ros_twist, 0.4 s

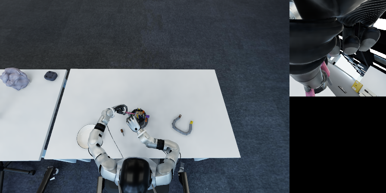R 317 68 195, 51 38 -77, 31 75 58, 12, tips -41 80 126, -39 105 126, -32 75 77, -47 78 73, -57 81 60. L 386 118 130, -23 -82 -52, 97 -13 -22, 8, tips 15 85 127, 12 106 127, 14 81 76, 29 84 75, 42 84 66. Camera -6 -28 1121, 48 2 -88, 8 -100 2

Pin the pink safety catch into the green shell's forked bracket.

right_twist: {linear: {x: -0.004, y: 0.049, z: -0.107}, angular: {x: -1.22, y: -0.34, z: 0.27}}
right_gripper: {position: 0.000}
right_thumb: {thumb_x: 0.000, thumb_y: 0.000, thumb_z: 0.000}
right_index: {index_x: 0.000, index_y: 0.000, index_z: 0.000}
right_middle: {middle_x: 0.000, middle_y: 0.000, middle_z: 0.000}
right_ring: {ring_x: 0.000, ring_y: 0.000, ring_z: 0.000}
right_little: {little_x: 0.000, little_y: 0.000, little_z: 0.000}
left_twist: {linear: {x: 0.000, y: 0.001, z: -0.001}, angular: {x: 0.00, y: 0.00, z: 0.00}}
left_gripper: {position: 0.000}
left_thumb: {thumb_x: 0.000, thumb_y: 0.000, thumb_z: 0.000}
left_index: {index_x: 0.000, index_y: 0.000, index_z: 0.000}
left_middle: {middle_x: 0.000, middle_y: 0.000, middle_z: 0.000}
left_ring: {ring_x: 0.000, ring_y: 0.000, ring_z: 0.000}
left_little: {little_x: 0.000, little_y: 0.000, little_z: 0.000}
